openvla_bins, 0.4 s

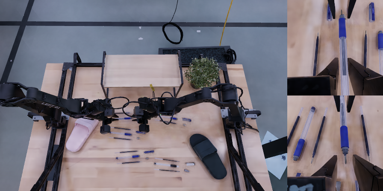R -50 120 1049, -71 31 63, -4 -91 40, 18. L -140 121 1040, 68 27 69, 5 91 -41, 9. Camera 1051, 1 -41 -91

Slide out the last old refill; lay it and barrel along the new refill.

128 128 128 127 128 128 0 128 128 128 128 128 129 0
